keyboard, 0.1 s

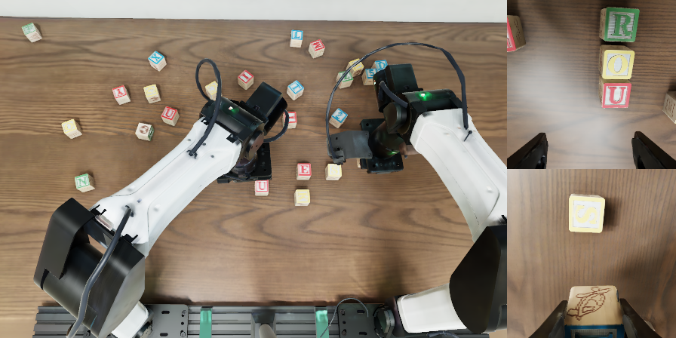R 245 683 261, -3 100 8, -8 -8 99, 30. L -2 676 224, 8 100 5, 99 -9 6, 53. Camera 787, 2 95 32, 100 -2 0

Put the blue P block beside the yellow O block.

R> a11 r2 s1 x16 L> a15 f1 q1
